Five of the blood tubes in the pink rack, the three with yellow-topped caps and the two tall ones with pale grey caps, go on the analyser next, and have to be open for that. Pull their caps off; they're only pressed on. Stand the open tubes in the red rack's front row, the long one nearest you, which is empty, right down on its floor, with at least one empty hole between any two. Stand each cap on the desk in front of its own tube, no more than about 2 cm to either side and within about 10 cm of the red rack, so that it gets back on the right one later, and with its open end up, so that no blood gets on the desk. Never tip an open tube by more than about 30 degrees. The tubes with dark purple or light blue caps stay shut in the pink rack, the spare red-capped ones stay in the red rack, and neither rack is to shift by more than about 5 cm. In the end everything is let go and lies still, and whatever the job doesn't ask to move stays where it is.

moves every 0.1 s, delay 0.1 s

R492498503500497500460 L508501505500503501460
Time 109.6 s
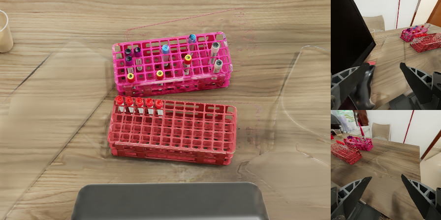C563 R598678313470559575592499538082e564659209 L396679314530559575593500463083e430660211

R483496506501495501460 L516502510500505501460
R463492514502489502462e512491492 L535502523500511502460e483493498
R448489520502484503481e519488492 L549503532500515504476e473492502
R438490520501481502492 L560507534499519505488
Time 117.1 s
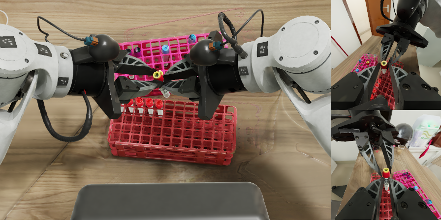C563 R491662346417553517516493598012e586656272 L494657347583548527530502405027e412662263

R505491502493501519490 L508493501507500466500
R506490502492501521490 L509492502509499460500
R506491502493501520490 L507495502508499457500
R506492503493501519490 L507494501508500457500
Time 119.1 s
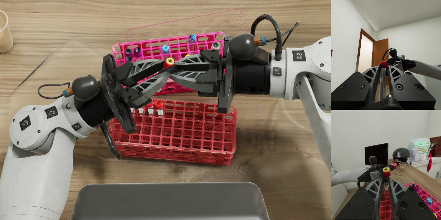C563 R494656347402516513515515598011e579663264 L499650348587459528531500405015e438673251

R498508499 L501495499
R497512498 L502493499
R496515498 L503490500
R496513499 L503490500
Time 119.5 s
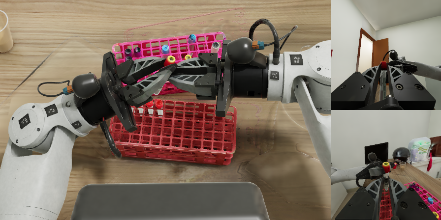C563 R493659346402516512515515598011e578664263 L500648348587459528531500405015e437672251

R494510497500501498490 L490494508504497502490
R492508495500503497490 L477499516507493505490e485497508
R488506491500504496490 L468510513518480517490e479497487
R486507489500505495490 L466518503527470528490
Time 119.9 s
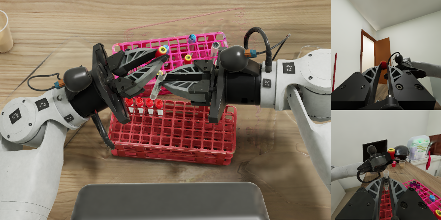C563 R490662345403519517520514597011e577665260 L493647353586465536544517412015e434672248

R484507487501506495490 L474521490528471533490
R484507487501506495490 L483521484527474535490
R484508487500506495490 L489519481526479537490
R484508488500506495490 L490519480524482538490
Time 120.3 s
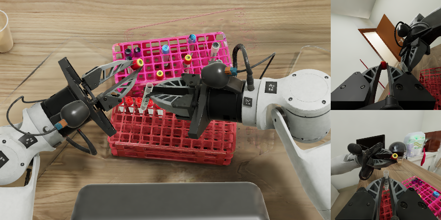C563 R485666341407526526530511595011e576667253 L485656349580491560546573450015e434670232

R484509488501505495490 L491517481523488538490e522492462
R484510488501505495490 L492517480521493538490e517490467
R485511490500506495490 L491516482521499539490
R485512490500506495490 L492517480520504540490
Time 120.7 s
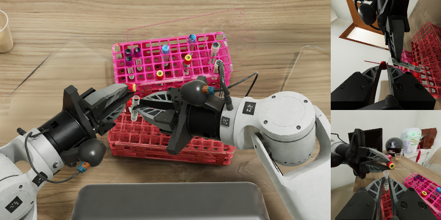C563 R479670338412533535539508592011e573668246 L481663342570514570497598482015e436666220

R487513492501505495490 L491518481521510540490e458486489
R488512494501505496490 L492519480520515540490e436480496
R491511496500505496490 L493523479520522541490
R491509497501504497490 L494523478520526540490
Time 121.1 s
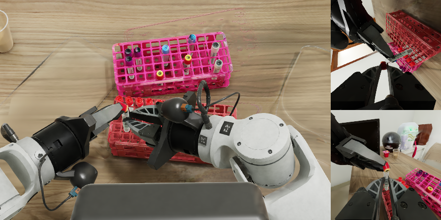C563 R475677335418539541547505588011e570669242 L477669336568534565443580518015e418658219

R494505500502504498490 L495524478520531538490e413451532
R497502502502504499490 L495527477520535537490e412437543
R497501500 L491536477522539538490
R498497504 L490541478522542536490
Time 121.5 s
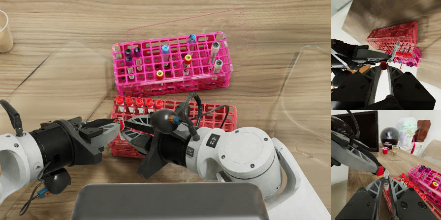C563 R474681334421542545551503586011e568669239 L476676329571552547433530568015e391641230

R497495502 L492552480516534527490
L494554488513524517490
L499552491505511508490
L502543498501502502490
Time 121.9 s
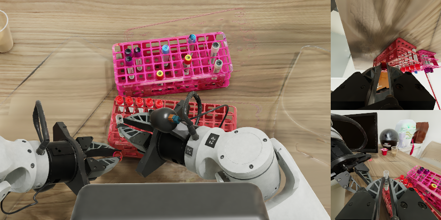C563 R473679335421540546551502586011e568669239 L474697323569566531459499591015e382632242

L504528500
L502518500
L501508501
L500503500
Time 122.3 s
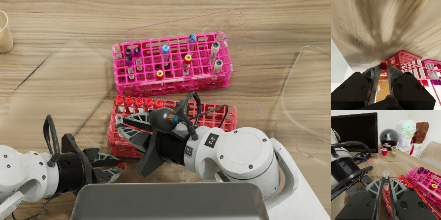C563 R473679335421540546551502586011e568669239 L475705323569565531459500591015e385637242

hold
hold
R501501500500500498490 L499502500
R501503500 L499503500
R500504500 L500507500
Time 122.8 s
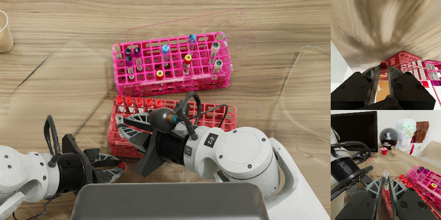C563 R473680335421541546551501586011e568669240 L475706323569565531459500591015e385637242

R500507499 L500509500
R501515499 L500510500
R501520499 L500511500
R501523499 L500510499
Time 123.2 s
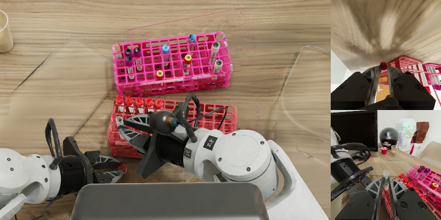C563 R473684335421541546551501586011e568669239 L475710323569565531459500591015e386639242

R500523498 L500508499
R501523498 L500506500
R501522499 L500504500
R501516499 L500502500e498497505
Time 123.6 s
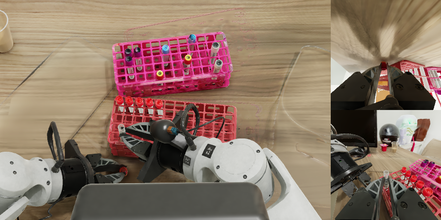C563 R473692335421541546551501586011e568669238 L475712323569565531459500591015e387640242

R500511499 Le497496505
R499505499 L498501501
R500502499
hold
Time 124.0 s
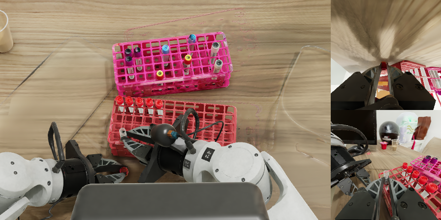C563 R473694335421541546551501586011e568669237 L476712323569565531459500591015e386639243

hold
hold
R500501499499500499520 L499500500500500501514
R501500499499500500520 L499500500500500501512
R501497498500500500515 L497489499500500500510
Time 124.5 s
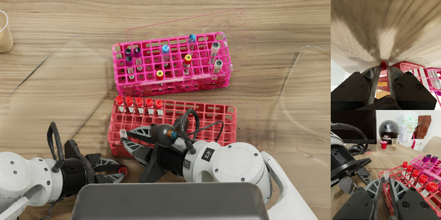C563 R474694335422542546551501586028e568669237 L475712323569566531459500591025e385637243

R503496498 L493480499
R508493497 L485460500
R511490495 L479445499499500500500
R515485493500499500500 L482446506487487490500
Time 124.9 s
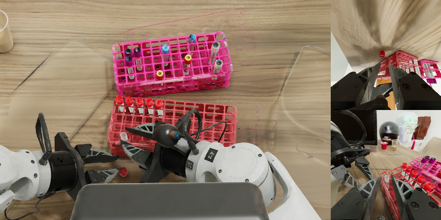C563 R476692333422542546551501586030e571668236 L470696324570564532457501590026e381628243

R518481492 L488457509474475480500
R523478497500496499500 L495474513467471476500e499496494
R524475499500493500500 L501484516465471474500e506520492
R527474508501493499500 L506490522464471474500
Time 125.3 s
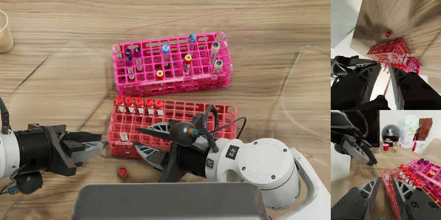C563 R484683331418542540545502589030e577665237 L468683329577554535437554555026e379622242

R526475511501492499500 L510491525463472474500
R526474514502491499500 L513494527462473476500
R527476516501491499500 L514496527461474477500
R527476517501492499500 L515498525459474478500
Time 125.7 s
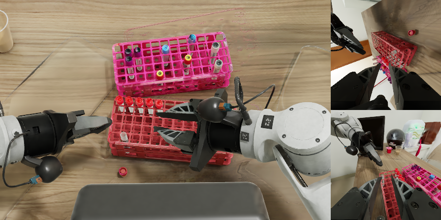C563 R493673334414542528532502595030e585661246 L471682338579547540454588489026e385637243

R527477517501492499500 L515501524458473480500
R525478515501493499500 L516502523457472483500
R523479515501494499500 L517502522457472484500
R519482512501495500500e505493519 L518501523459471485500e531534519
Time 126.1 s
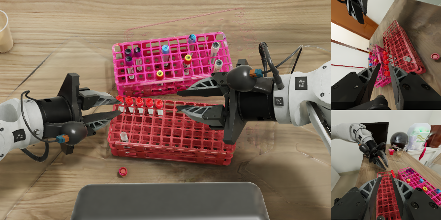C563 R502664339411542518520501598030e590657256 L476684348574553542496566425026e392647250

R517484512e504494515 L518501524459469487500e537536522
R514487509500499500500 L523499530466473488500
R512489507 L526500535474478490500
R508493506 L522500529487488494500
